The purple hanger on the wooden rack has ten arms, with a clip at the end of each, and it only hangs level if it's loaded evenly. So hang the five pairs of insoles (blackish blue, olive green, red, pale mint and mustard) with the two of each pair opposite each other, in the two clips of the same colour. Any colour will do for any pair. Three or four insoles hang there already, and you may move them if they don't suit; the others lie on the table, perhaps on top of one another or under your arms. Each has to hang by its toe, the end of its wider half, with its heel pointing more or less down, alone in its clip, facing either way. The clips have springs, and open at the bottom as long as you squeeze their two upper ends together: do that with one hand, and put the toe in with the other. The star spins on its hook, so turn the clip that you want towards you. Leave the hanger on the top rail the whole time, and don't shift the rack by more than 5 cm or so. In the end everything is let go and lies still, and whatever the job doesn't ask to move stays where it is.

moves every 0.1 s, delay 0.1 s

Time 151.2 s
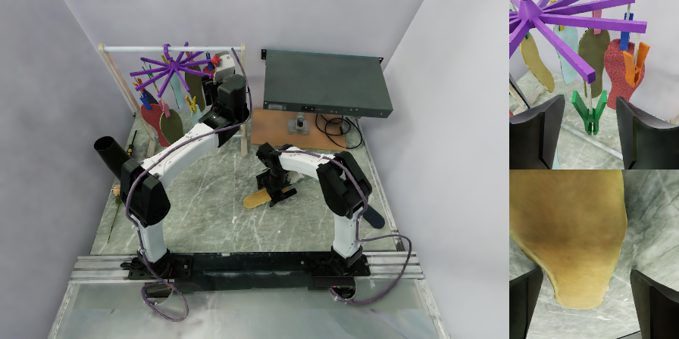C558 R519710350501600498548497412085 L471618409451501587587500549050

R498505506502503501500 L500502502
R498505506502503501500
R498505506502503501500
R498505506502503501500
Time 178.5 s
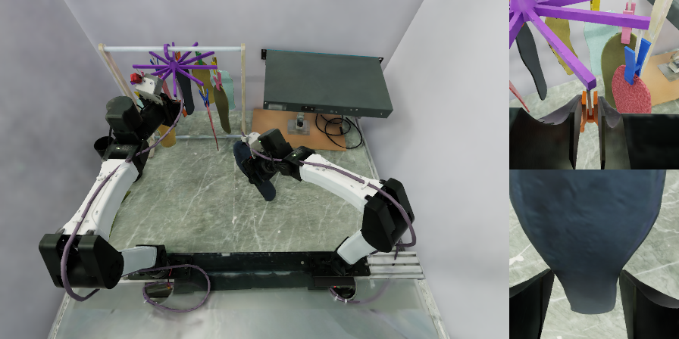C558 R506678358447575539565506576063 L448621391540503592592498460014

R447467517514500517490
R446464519514500518490
R439463520516500519490
R446464516514500518490
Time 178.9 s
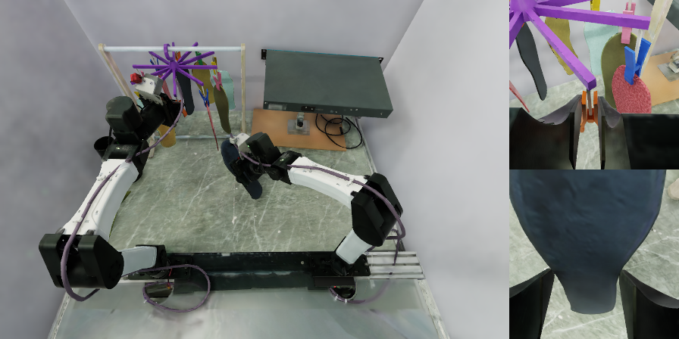C558 R494679360441568542562506578063 L448621391540503592592498460014

R446464516514500518490
R445461517514500519490
R439460519515499520490
R448460515513499518490
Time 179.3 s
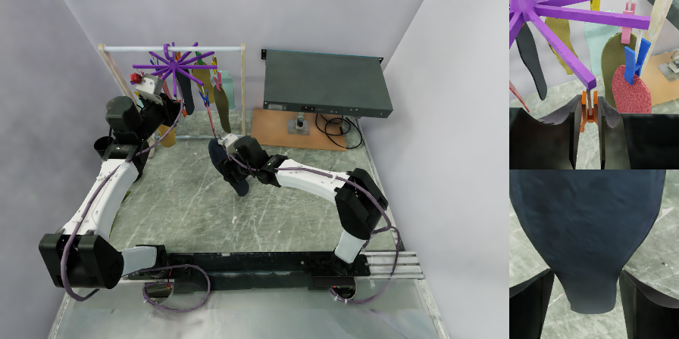C558 R482680363435561546560504580063 L448621391540503592592498460014

R449461518514499519490
R449459522515499521490
R450458524515499521490
R451460528516498521490
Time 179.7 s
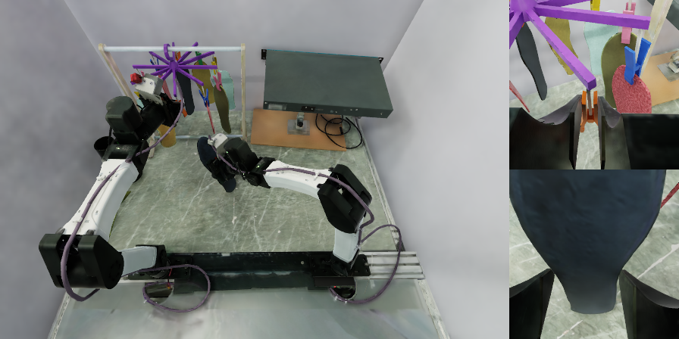C558 R473681366431554548558503581063 L448621391540503592592498460014

R454459530517497521490
R462456526515497520490
R467455526515497519490
R472456525514496518490
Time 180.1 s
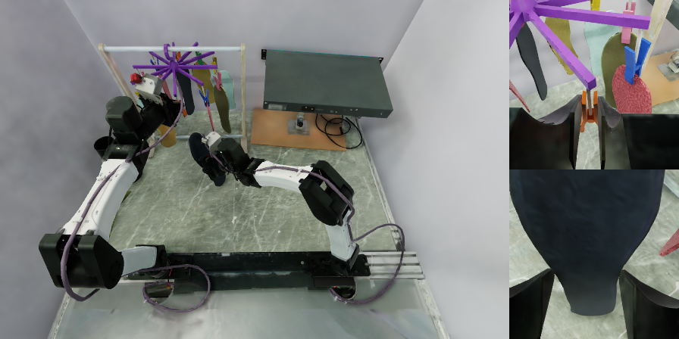C558 R463683373426543551557502582063 L448621391540503592592498460014

R473457526514496517490
R479460522512497515490
R482460520512497514490
R483461517511497513490
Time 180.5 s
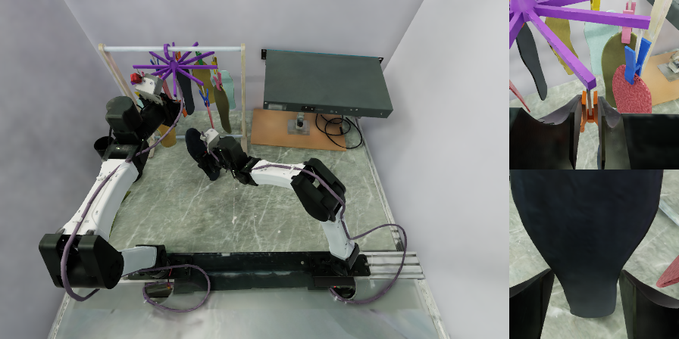C558 R457682378421533552555502583063 L448621391540503592592498460014

R483462516511497512490
R484463516510498512490
R485463515510498511490
R485464515510498511490
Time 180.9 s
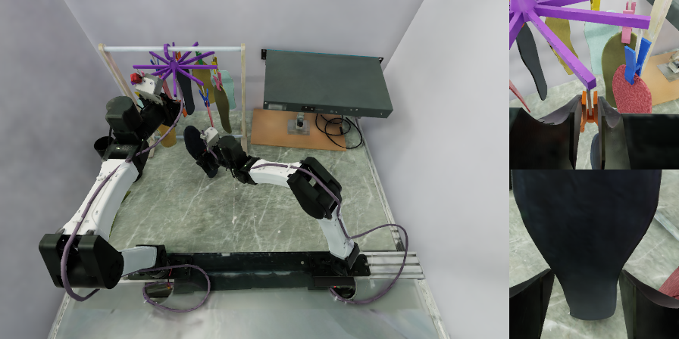C558 R455682381419529552554501584063 L448621391540503592592498460014

R486464515510498511490
R488464513509498511490
R490465511508498510490
R491465509508499509490
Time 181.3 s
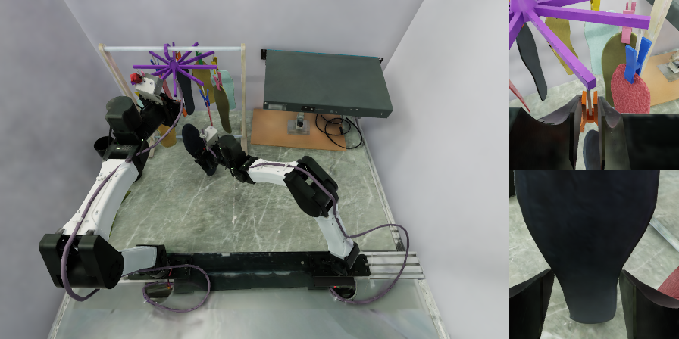C558 R454682384418525552553501585063 L448621391540503592592498460014

R491465508508499508490
R491465507507499508490
R491465507507499508490
R492467506507499508490
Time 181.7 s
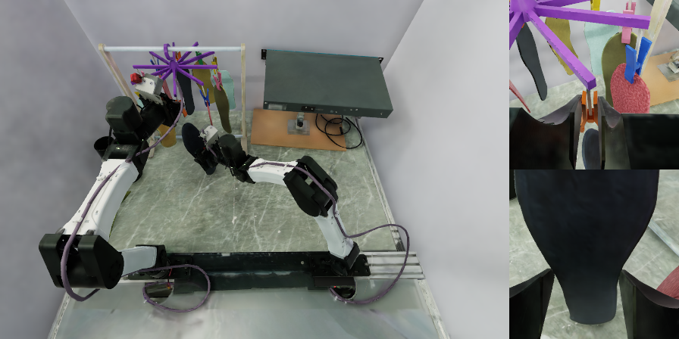C558 R453681384418523552553500585063 L448621391540503592592498460014

R495474504505499506490
R498483502503500504490
R499491500
R500494499
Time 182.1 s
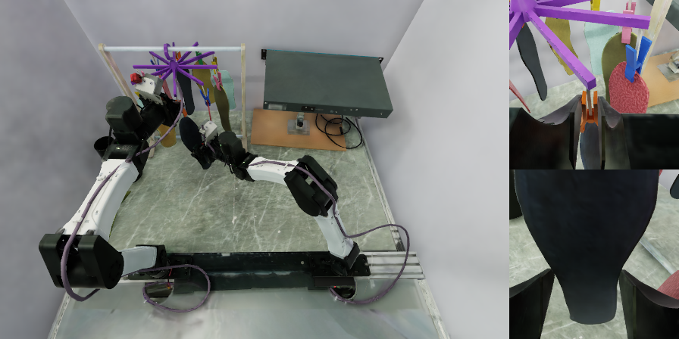C558 R451675386416516552553499585063 L448621391540503592592498460014

R500495499
R500495499
R500496499
R500496499
R500496499
R500496499
R500496499
R500496499
R500496499
R501497499
R501497499
R501497500
R501497499
R501498499
hold
